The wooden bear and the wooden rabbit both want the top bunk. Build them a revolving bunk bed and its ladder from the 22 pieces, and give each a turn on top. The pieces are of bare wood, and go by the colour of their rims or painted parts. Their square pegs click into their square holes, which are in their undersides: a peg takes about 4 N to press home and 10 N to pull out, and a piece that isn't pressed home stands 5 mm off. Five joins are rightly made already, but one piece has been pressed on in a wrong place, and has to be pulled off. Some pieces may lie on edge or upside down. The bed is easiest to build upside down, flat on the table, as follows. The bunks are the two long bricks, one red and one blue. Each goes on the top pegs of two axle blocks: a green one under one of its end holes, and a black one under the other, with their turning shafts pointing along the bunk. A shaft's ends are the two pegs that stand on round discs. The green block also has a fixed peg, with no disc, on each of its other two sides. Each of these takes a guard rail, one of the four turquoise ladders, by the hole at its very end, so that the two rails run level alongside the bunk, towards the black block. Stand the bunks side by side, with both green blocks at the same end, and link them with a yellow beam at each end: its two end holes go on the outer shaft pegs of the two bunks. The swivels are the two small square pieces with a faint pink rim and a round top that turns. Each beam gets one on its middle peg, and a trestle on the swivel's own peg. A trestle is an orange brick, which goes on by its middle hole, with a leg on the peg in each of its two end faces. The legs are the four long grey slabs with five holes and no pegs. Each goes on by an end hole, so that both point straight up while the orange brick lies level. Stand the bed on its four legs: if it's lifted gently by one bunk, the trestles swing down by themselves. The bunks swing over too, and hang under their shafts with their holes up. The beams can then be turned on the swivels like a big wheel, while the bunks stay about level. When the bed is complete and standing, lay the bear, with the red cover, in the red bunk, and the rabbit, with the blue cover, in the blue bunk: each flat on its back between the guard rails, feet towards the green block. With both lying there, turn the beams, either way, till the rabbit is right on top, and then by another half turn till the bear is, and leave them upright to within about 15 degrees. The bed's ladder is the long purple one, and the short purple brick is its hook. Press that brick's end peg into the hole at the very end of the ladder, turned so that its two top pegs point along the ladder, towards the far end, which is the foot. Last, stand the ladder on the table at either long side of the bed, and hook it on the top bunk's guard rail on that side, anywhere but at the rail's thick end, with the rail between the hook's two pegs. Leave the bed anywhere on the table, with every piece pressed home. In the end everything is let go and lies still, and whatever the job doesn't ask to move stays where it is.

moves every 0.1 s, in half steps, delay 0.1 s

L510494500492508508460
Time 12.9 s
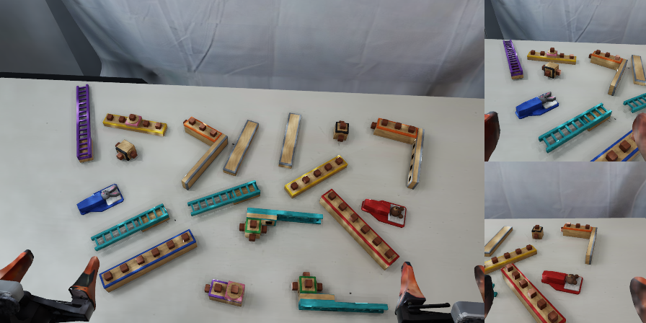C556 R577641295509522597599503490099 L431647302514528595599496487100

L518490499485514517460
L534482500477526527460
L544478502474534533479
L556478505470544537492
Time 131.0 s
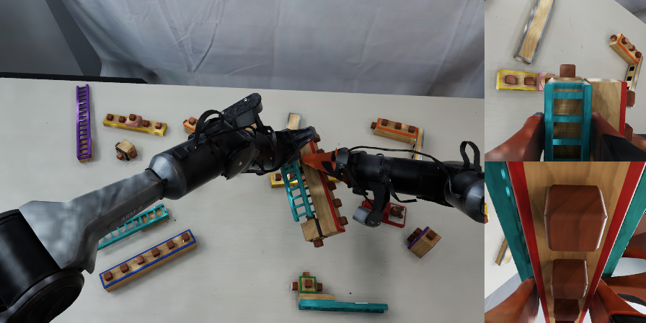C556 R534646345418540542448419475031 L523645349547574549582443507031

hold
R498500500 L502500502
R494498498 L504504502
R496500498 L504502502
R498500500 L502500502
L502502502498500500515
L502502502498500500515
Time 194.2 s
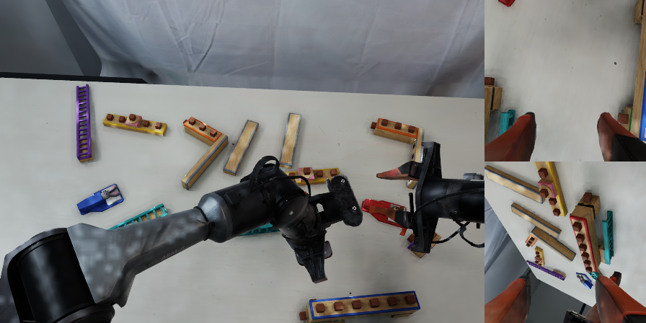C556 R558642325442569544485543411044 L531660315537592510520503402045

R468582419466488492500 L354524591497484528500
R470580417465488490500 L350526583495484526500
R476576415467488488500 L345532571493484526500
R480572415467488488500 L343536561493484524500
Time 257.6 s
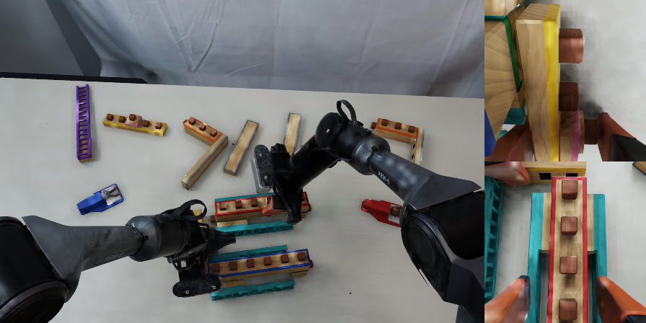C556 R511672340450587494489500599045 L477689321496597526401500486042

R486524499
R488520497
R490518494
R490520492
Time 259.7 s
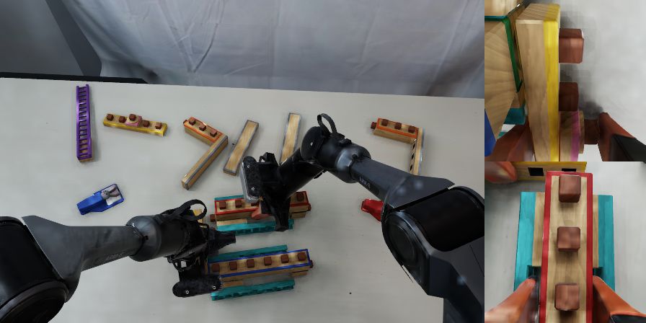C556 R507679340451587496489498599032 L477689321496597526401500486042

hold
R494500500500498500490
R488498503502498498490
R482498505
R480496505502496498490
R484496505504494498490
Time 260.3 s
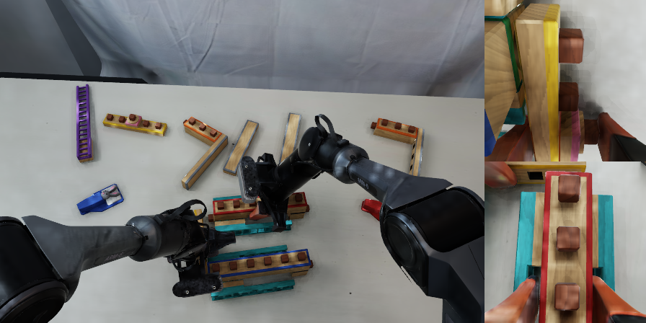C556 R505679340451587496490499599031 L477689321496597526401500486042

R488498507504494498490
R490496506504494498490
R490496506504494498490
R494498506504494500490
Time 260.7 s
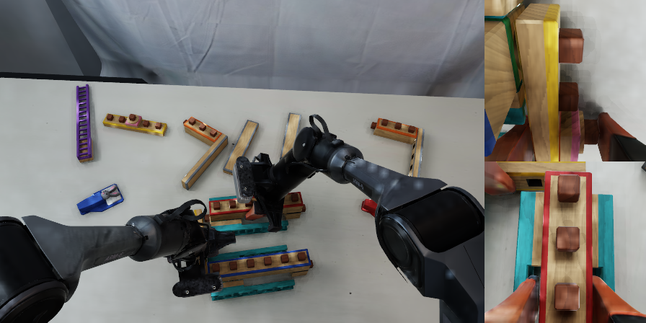C556 R504679340451587495490499599031 L477689321496597526401500486042

R496496506504494500490
R494498504504494500490
R492498504504496500490
R492500504504496500490
R490500504504494500490
R490500504504494500490
R490500502504494500490
R492500504504494500490
R492500504504494500490
R492500504504494500490
R494500504
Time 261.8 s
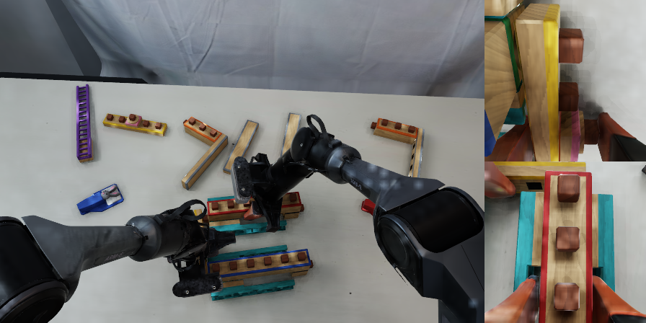C556 R503679340452587495489499599031 L477689321496597526401500486042

R496500504
hold
hold
hold
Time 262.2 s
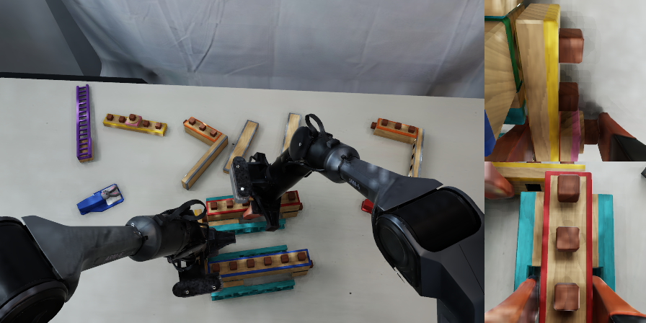C556 R502679340452587495488498599031 L477689321496597526401500486042

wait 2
R494500498 L500500500
R490500496 L502500500
R484498495 L508498504502502498490
R480498493 L516496507504504496490
R471496489496500504490 L527492513506506492490
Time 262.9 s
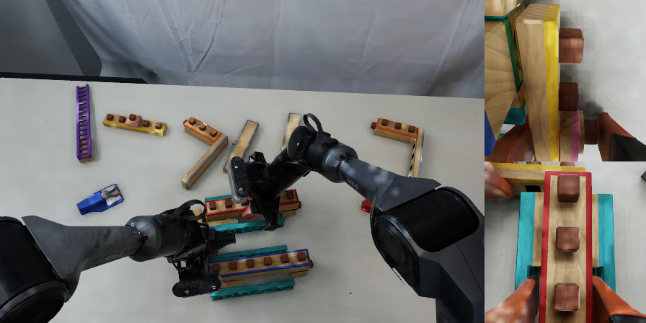C556 R502679341452588496486497599031 L477688321496597526401500486042

R465494488496498506490 L537490518507508488490
R463494482494502506490 L543488520509510486490
R461492478494504506490 L547486524511512483490
R463492480494504506490 L547486524511510483490
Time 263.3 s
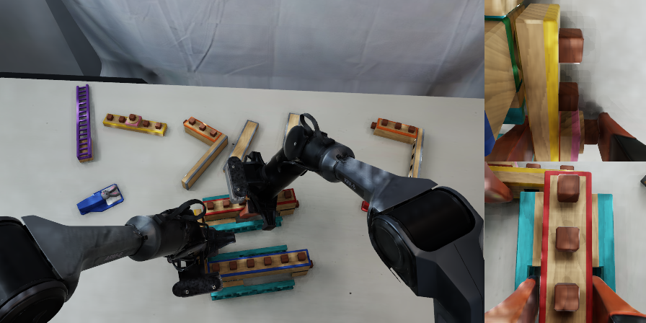C556 R500679341452588496486497599031 L477688321497597526401500486042

R465492480494500506490 L547486522509510486490
R467492482496498506490 L549484522509510484490
R465492482496496508490 L551484524511512483490
R465492484496498508490 L551484524511512483490
R467492482496500506490 L551484524511512483490
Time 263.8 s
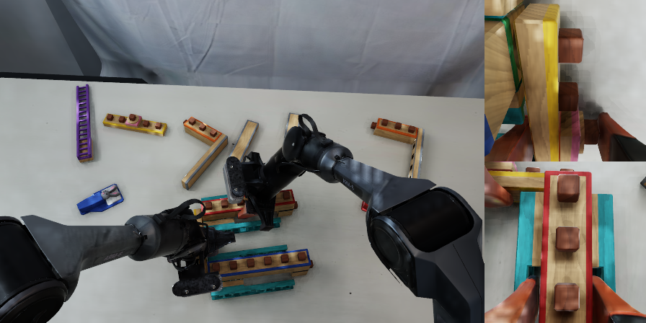C556 R500679341452588496486497599031 L477689322497597526401501486042

R475494485496502504490 L539488518507510488490
R483496489 L531490513506508492490
R488496491498502502490 L522492509504506494490
R492498492 L516496507504504496490
R496500492 L512496503502504498490
R500500492 L508498502500502500490
R504500494498502500490 L504500498500500502490
R504502494 L502500498
R508502496 L500500498498500502490
R510502498 L496502496498500504490
R510502496 L498502496
R510502496 L498502496
R510502496 L498502496
R510502496 L498502496
R510502496 L498502496
R510502496 L498502496
R508502498 L498502496
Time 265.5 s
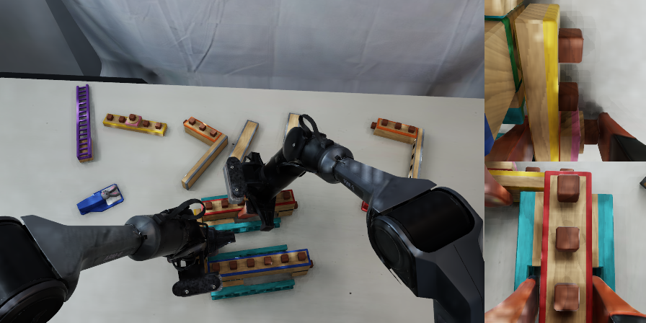C556 R500679341452587496487497599031 L477689322497597526401501486042

R506502498 L498502496
R506502498 L498502496
R504502498 L498502496
R504502498 L498502496
R504502498 L498502496
R504502498 L498502496
R504502498 L498502496
R504502498 L498502496
R500502500 L498502498498500502490
R496500502500500500490 L500500500500498500490
R496500502 L498500500500498500515
R498500502 L498500500500498502515
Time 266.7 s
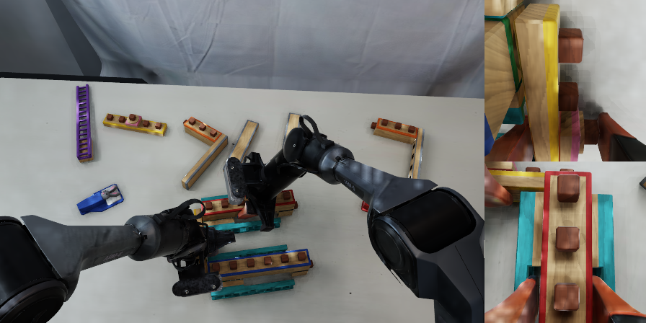C556 R500679341451587497487496599031 L477689322497597526401501486043

R498500502500500500515 L500500500500498502513
R498500502502500498515 L504496502
R498500502502500498512 L504492504
R494494508 L504494504
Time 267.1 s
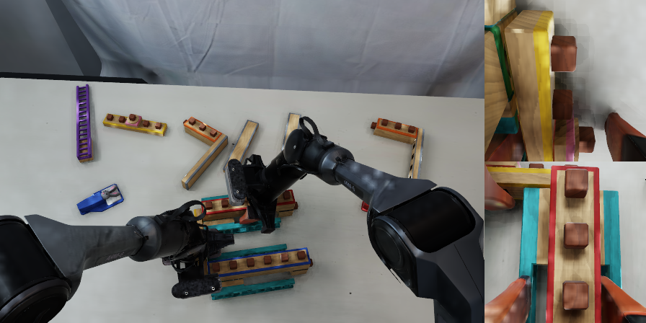C556 R501680339452588495487498599044 L476690321495597525401499485057

R492490508 L504494504
R492490508 L504494506
R492490508 L504494506
R500478508 L504494504
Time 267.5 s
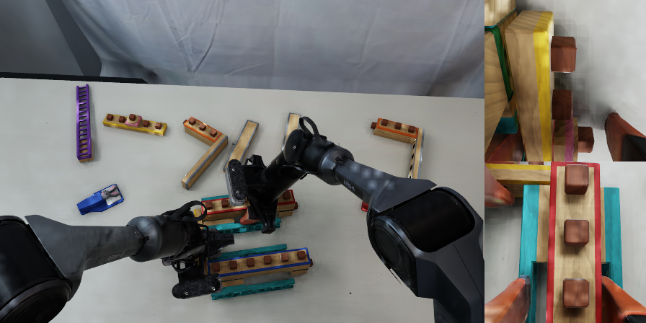C556 R501680340453588496487498599044 L476689321495597525401499485057

R510466508 L504496504
R524444505 L502498502
R534424504
R538418504 L502480496
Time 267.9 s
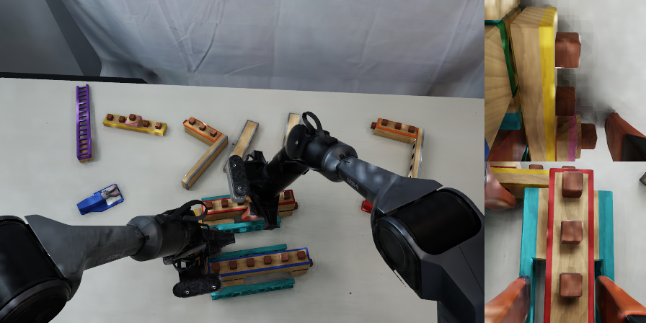C556 R502676340453588496487497599044 L476689321495597525401499485057

R534422500500500502500 L504462492
R520434497 L506428490
R508442496 L508404490
R504460496 L509396530506492502511
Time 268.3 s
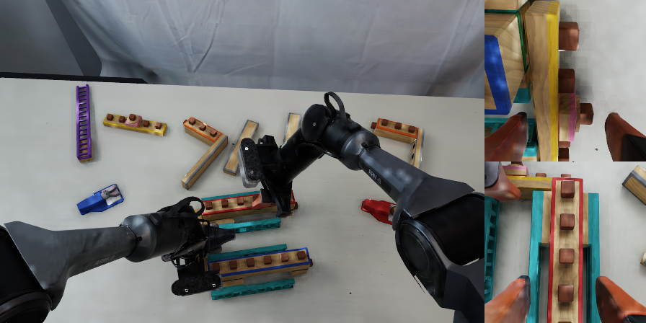C556 R506664341452588496487497599044 L477679321495596527401499485057

R504474498 L509398570510486506511
R504486498 L501412606514480507505
R502488500 L488426627516476509500
R502488500 L470448636517472513500
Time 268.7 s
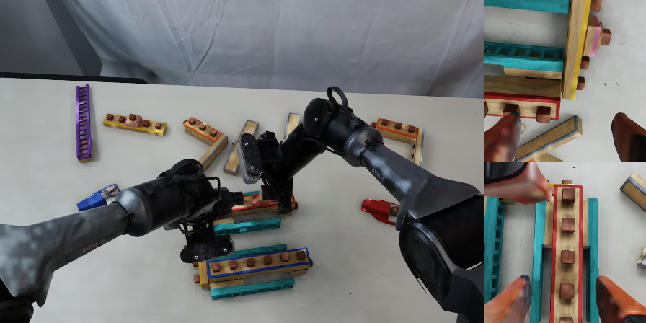C556 R506662341452588496487498599044 L480664333492594533402500478067

R502488500 L460460640517470515500
R502490500 L446480641519466515500
R502494502 L438494639521464515500
R502496502 L428518635523464515500
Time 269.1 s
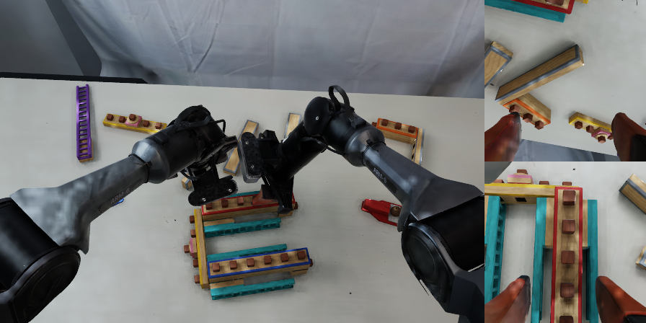C556 R507661341452588496487497599044 L474657360477588542409496459067

L424532632523464515500
L418550622523468515500
L415562616523470513500
L421568600521474511500
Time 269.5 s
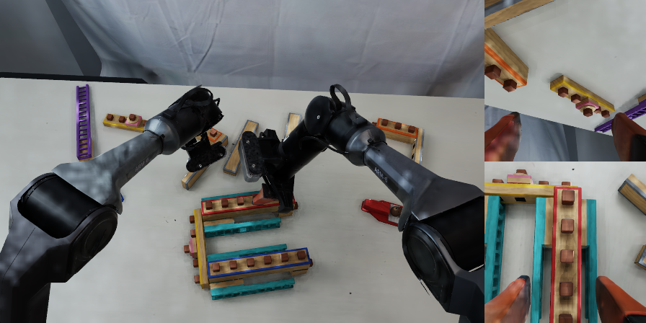C556 R507661341452588496487497599044 L463663378463581546417495444067

L430570589520478509500
L445560571516486505500
L455550558514490503500
L466538544512494501500
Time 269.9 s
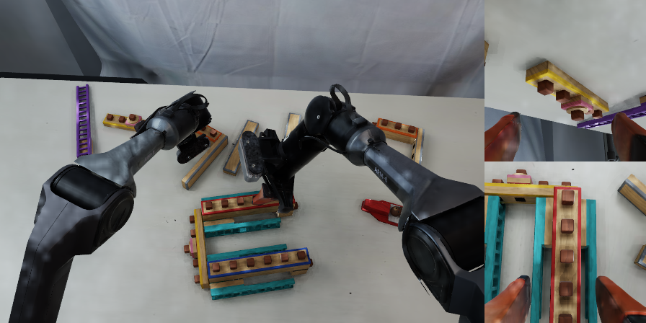C556 R507661341452588496487497599044 L451674391452574548426495433067

L472530537510496502500
L479524529506498500500
L485520525
L491514516
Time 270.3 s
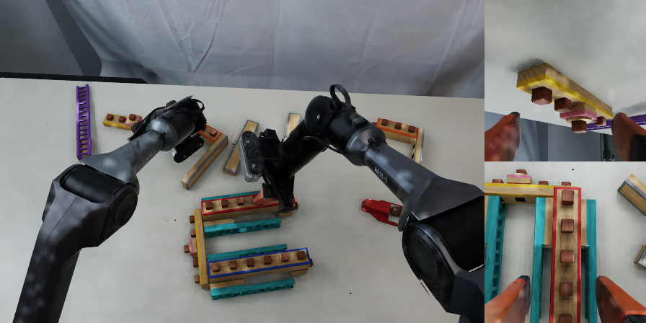C556 R507661341452588496487497599044 L446679395450571549428497431067

L493508512
L496504508
L498504508
L498504508
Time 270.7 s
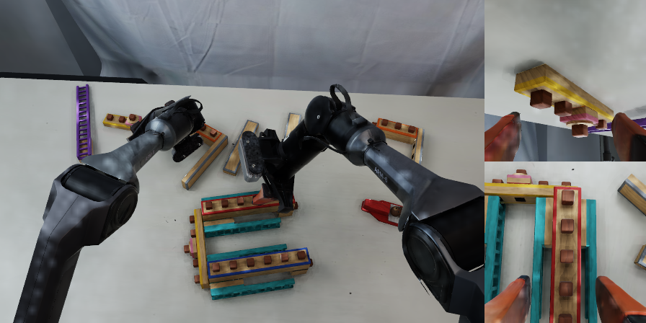C556 R507661341452588496487497599044 L446680396450571549428497430067

L498504508
L498504506
L498502504
hold
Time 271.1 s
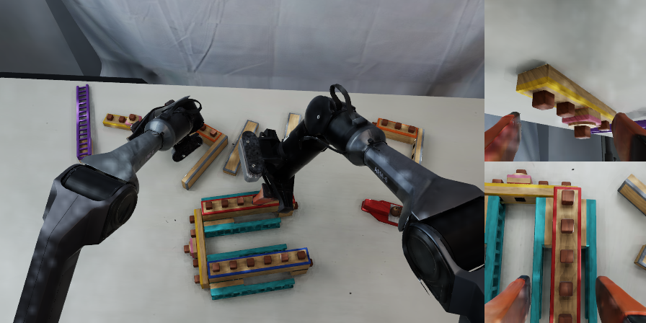C556 R507661341452588496487497599044 L446680397450571550428498431067

hold
hold
L492510508
L485520517502502500500
L481526519
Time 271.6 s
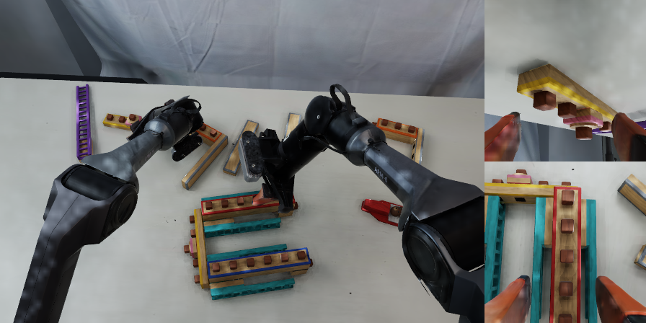C556 R507661341452588496487497599044 L445681398451571550428499431067

L485518513
L488514511
L492510510
L494512510
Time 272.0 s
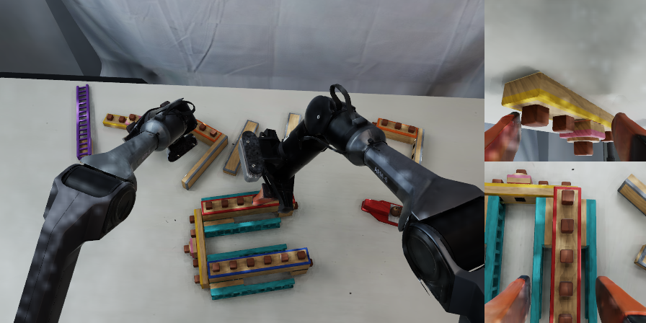C556 R507661341452588496487497599044 L442685400451571551427499431067

L494512510
L492512508
L492510508
L494510506
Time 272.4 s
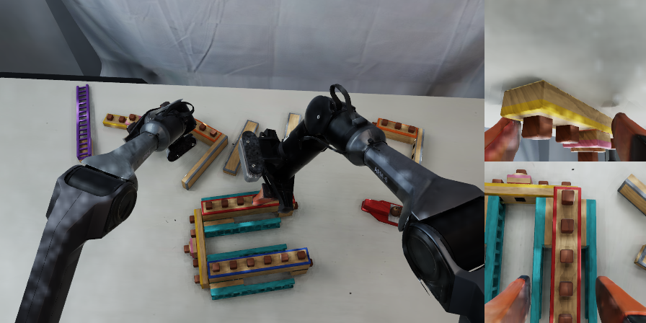C556 R507661341452588496487497599044 L441687402451571551427499431067

L496506504
hold
L500498500
hold
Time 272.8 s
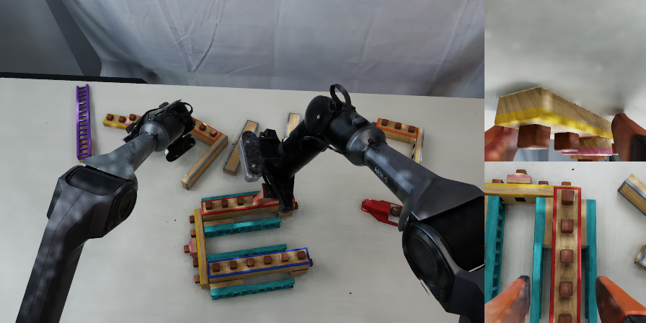C556 R507661341452588496487497599045 L441688402451571551427499431067

L500498500500502500460
L500498500500502500460
L500498498498500500460
L500500496498500500467
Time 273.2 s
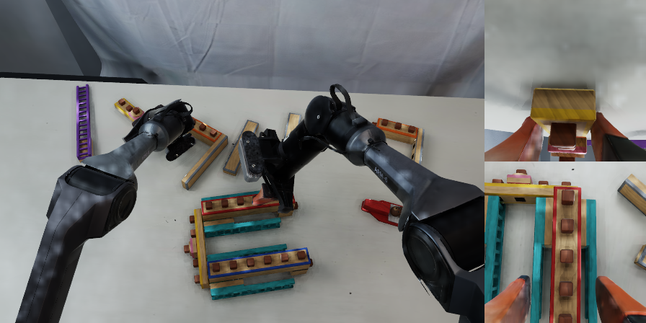C556 R507661341452588496487497599045 L441687403452570552427500432031

L500500496498500500470
L500502498500498500470
L500500498500498500470
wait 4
R502476504496512502524 L498486498
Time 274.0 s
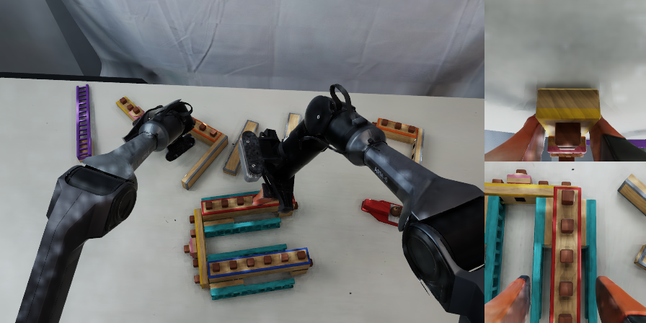C556 R507661341452588496487497599045 L441687403451570552426499432031

R506452508492526504524 L498472498
R513440513484546509512 L500444500
R515440517478560511500 L500420504
R517448519471568513500 L504390508504500498490
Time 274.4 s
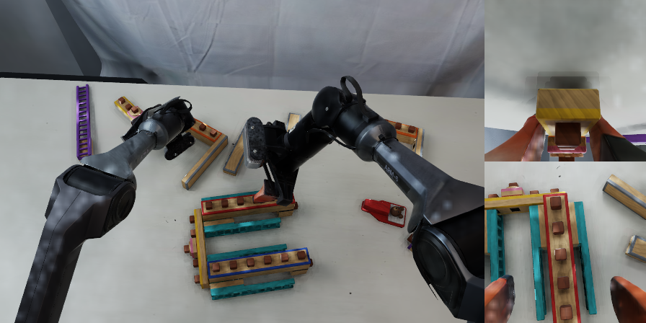C556 R509653343449586501508503600068 L441683402451571550427498432031

R515454519467570518500 L508370508506500496490
R515458517467570520500 L532380501511492477490
R515460517467568520500 L556398495514488459490
R517464517465568520500 L576428490516482447490
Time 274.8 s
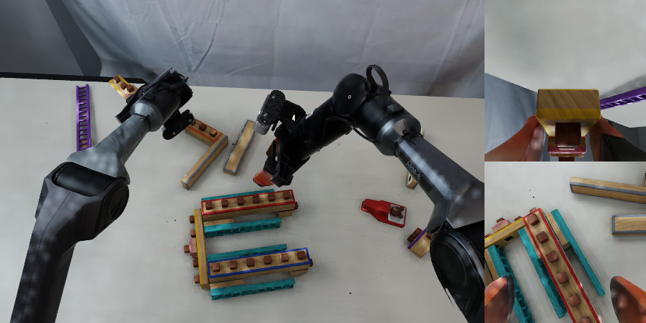C556 R512645347444583508544522587068 L444665403455573552430507429031

R519468517463568520500 L590448488517480441490
R519470517461568522500 L597460485515480439490
R519470517461566524500 L599464485515478437490
R519472515461566526500 L600462487515478437490
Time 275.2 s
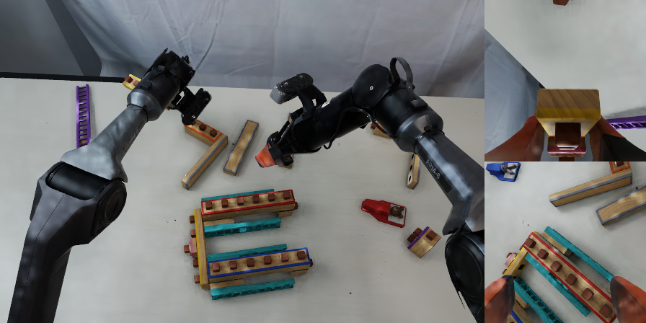C556 R516640349441579513567540562068 L455660400470580552443529423031

R521472515461566526500 L602460489515478437490
R521474515461564526500 L604458491515478435490
R523474517461564528500 L604458489513476435490
R523476519461564528500 L601458485509476436490
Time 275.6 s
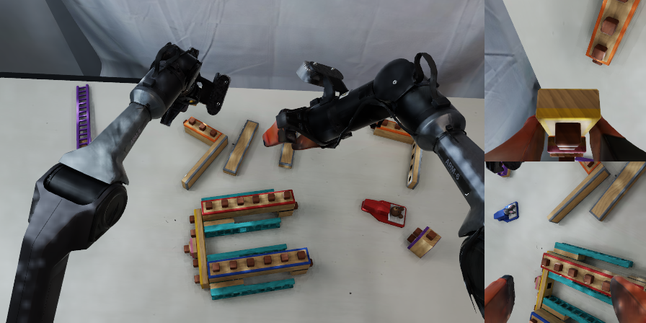C556 R520635351437575519577559524068 L470656398489584553467548418031

R525476521459564530500 L599460483505476436490
R525476523459564530500 L599460481501476436490
R527476521459564532500 L597458479501474434490
R527478521461562532500 L597452477499474434490
